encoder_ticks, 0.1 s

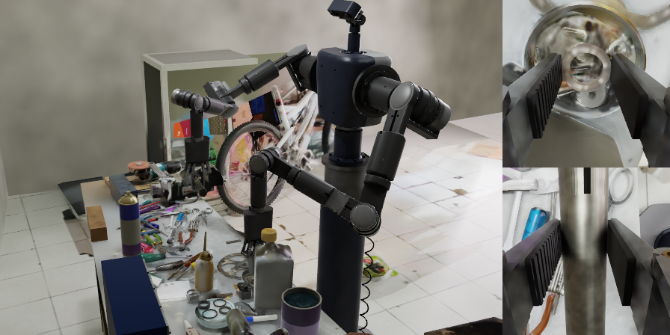R joints -28 88 44 -65 36 117 130, 524 -179 137, -2 -16 -99, -100 1 2, 30. L joints -120 -72 137 -104 -35 109 23, 476 326 51, 1 0 -100, -97 -25 -1, 36. Camera 994 1675 901, -32 -88 -34, -94 35 0
1725,3052,2551,1312,2458,3381,3528,30,688,1234,3607,866,1646,3287,2306,36

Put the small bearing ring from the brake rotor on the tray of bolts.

1725,3052,2551,1312,2458,3381,3528,23,691,1234,3610,870,1651,3282,2305,31
